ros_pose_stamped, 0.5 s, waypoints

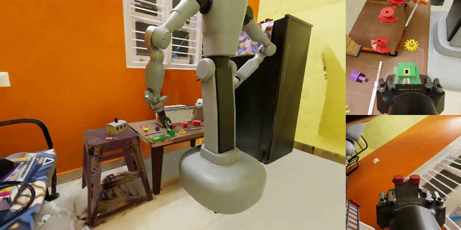R 231 -58 440, 53 82 21, 39 -46 80, 60. L 151 296 56, 7 -47 -88, -99 -16 1, 65. Camera -814 885 450, 81 -53 -25, -54 -84 1
right_pose: {position: {x: 0.2313, y: -0.0578, z: 0.4401}, orientation: {x: -0.349, y: -0.521, z: -0.779, w: 0.017}}
right_gripper: {position: 0.0600}
left_pose: {position: {x: 0.1505, y: 0.2958, z: 0.0563}, orientation: {x: 0.738, y: -0.629, z: 0.184, w: 0.162}}
left_gripper: {position: 0.0648}

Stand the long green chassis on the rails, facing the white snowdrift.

right_gripper: {position: 0.0193}
left_pose: {position: {x: 0.1530, y: 0.2831, z: 0.0338}, orientation: {x: 0.737, y: -0.630, z: 0.185, w: 0.162}}
left_gripper: {position: 0.0659}
